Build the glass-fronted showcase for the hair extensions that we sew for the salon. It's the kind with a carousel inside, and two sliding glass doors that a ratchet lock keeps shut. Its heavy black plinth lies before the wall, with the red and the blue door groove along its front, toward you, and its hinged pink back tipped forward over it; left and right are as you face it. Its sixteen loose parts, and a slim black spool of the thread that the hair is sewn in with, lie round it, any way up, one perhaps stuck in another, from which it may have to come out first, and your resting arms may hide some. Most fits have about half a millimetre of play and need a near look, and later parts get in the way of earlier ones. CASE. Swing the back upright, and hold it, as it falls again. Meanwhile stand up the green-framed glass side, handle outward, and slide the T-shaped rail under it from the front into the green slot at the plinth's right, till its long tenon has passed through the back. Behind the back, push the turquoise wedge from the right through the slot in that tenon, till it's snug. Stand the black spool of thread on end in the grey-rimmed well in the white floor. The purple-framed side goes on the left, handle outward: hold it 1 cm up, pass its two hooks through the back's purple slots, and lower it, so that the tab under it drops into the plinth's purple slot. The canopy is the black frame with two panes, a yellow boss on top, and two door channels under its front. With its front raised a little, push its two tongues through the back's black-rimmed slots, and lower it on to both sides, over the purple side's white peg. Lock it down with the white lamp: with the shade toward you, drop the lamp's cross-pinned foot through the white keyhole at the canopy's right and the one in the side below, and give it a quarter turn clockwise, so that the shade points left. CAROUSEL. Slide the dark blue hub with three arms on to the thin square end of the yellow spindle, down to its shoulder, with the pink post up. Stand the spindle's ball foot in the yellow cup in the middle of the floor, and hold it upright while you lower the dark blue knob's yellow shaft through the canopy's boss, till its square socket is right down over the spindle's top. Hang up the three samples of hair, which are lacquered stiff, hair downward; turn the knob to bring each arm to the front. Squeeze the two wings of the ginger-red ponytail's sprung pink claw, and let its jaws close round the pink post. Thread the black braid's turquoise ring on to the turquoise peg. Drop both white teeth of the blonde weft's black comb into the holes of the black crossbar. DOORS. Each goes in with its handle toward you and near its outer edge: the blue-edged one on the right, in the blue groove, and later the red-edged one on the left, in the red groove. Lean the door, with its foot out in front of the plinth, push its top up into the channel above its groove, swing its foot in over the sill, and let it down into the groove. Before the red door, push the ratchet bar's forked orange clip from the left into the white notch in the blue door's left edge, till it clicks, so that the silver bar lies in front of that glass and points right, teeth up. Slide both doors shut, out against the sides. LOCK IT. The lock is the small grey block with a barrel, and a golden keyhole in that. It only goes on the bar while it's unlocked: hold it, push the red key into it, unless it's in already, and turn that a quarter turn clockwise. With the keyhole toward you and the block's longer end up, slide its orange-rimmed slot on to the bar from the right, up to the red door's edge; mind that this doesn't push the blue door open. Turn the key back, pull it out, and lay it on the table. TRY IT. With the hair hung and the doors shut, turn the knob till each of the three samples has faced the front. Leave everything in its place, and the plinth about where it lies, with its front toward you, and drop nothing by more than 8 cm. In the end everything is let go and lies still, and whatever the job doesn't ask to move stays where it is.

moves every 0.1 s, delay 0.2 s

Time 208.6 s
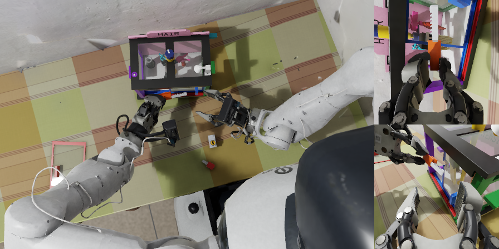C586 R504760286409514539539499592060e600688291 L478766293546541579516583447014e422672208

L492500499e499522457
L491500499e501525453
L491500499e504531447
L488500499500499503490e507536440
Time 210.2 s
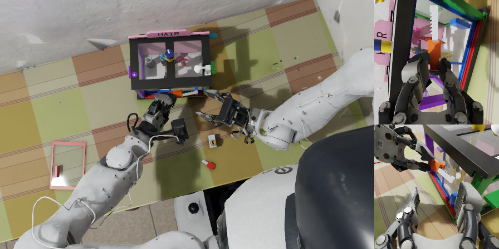C586 R504760286409514539539499592060e600688291 L486765294550536579522583448013e423687192

L461503494498497510490e532548423
L460504493498497511490e531545426
L458504493498497511490e530541429
L456505492497496511490e529538432
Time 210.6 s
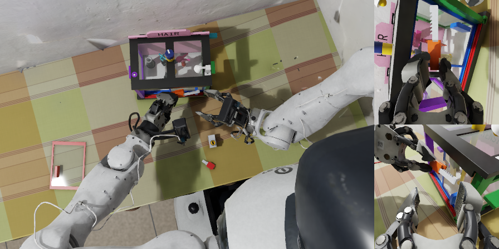C586 R504760286409514539539499592060e600688291 L487765295551535578522583448013e424691189

L453506492497496512490e527534434
L451506491497496512490e526530437
L449507490497495512490e524526440
L449507489497495512490e522523443
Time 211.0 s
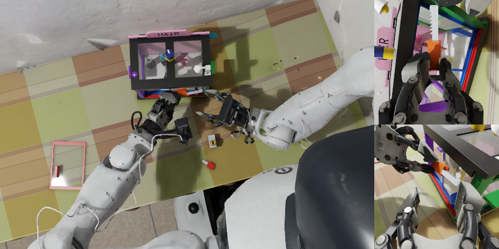C586 R504760286409514539540499592060e600688291 L489764295552534578523583449013e425694186

L448507489497495512490e521519446
L500500500500500500490
hold
R498498496 L495498497500502503490
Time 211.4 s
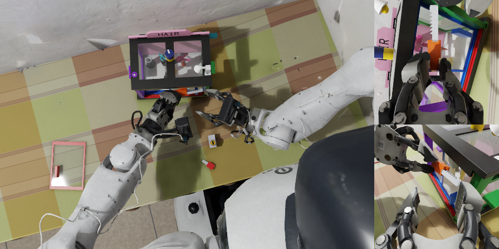C586 R505761287410514540541498591062e600688291 L490765296552533579526582449013e427698184

R495497494 L491495495501503505490
R495497494 L490495495501503506490
R495497493 L490495494500503506490
R495497493 L490496494500504506490
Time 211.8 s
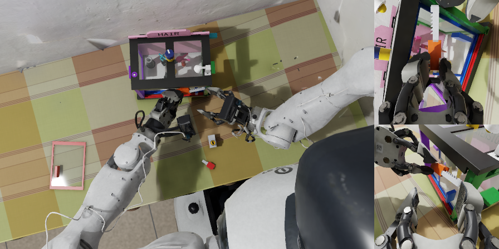C586 R505761288410515541541498591063e600688291 L491766297551532580528582450013e428700184

R495497493 L480495491501504506490
R495497493 L471495487502504507490
R496498494 L466498488506503511490
R499499497 L463502492510502514490
R501500499 L460507494512501517490
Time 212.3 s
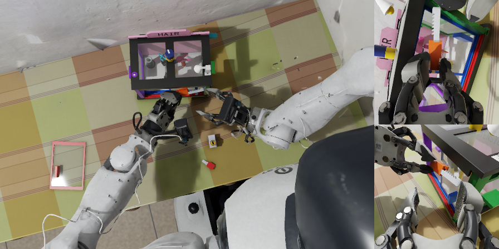C586 R504760286409514539539498592061e600688291 L490762295554526580527585455014e428700183

L458510494512500518490
L459511493512500518490
L458511494512500518490
L459512495511500517490
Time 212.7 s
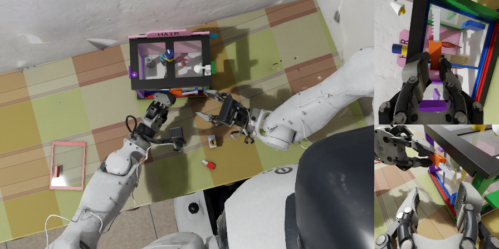C586 R504760285409514539539499592060e600688291 L484761295554511584516596477014e429702183

L458512496510499517490
L459512500508498516490
L461513503504498514490
L465512502500497512490
